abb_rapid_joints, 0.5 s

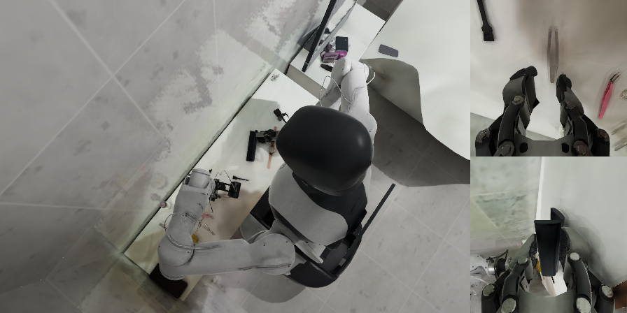R joints -14 -33 -56 -120 43 -34 -56, 306 -142 31, 81 48 -32, -26 -20 -94, 31. L joints -21 -47 44 -110 93 -50 14, 282 185 47, -23 -14 -96, -46 89 -2, 25. Camera 144 247 1383, 13 -17 -98, -78 -62 0
T_ROB_R: MoveAbsJ [-13.5,-32.8,-55.5,-119.8,43.1,-34.3,-56.3], vmax, fine, tool0;
T_ROB_R: g_MoveTo 30.9;
T_ROB_L: MoveAbsJ [-20.6,-47.0,44.2,-109.9,92.7,-49.8,14.4], vmax, fine, tool0;
T_ROB_L: g_MoveTo 24.9;

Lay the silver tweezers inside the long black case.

T_ROB_R: g_MoveTo 16.9;
T_ROB_L: MoveAbsJ [-24.4,-51.2,50.8,-109.4,89.5,-45.1,13.8], vmax, fine, tool0;
T_ROB_L: g_MoveTo 25.0;
